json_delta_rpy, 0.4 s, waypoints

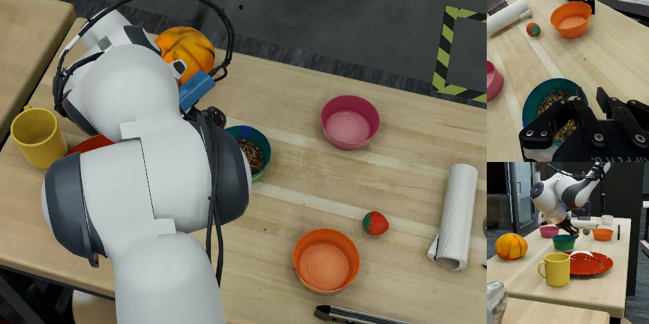R 513 -14 81, -46 -58 -67, -63 74 -22, 28. Camera -85 -57 1110, 51 0 -86, -1 -100 0

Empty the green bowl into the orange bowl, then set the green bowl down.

{"arm": {"position": {"x": 8.7, "y": -4.0, "z": -31.5}, "rotation": {"roll": 0.6, "pitch": -1.5, "yaw": 0.3}}}
